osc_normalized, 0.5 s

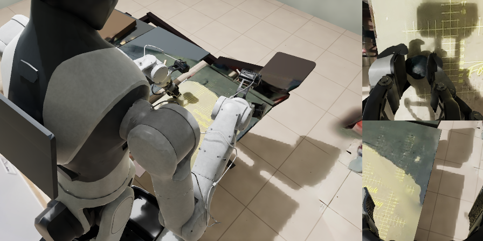R 455 -257 205, 81 8 -58, 12 -99 2, 120. L 475 88 31, 47 -10 -88, -21 -98 0, 21. Camera -255 -470 982, 51 37 -78, 59 -81 1

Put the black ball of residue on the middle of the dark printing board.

[0.000, 0.000, 0.000, 0.000, 0.000, 0.000, -1.00, 0.088, 0.415, 0.194, 0.003, 0.011, 0.094, 1.00]
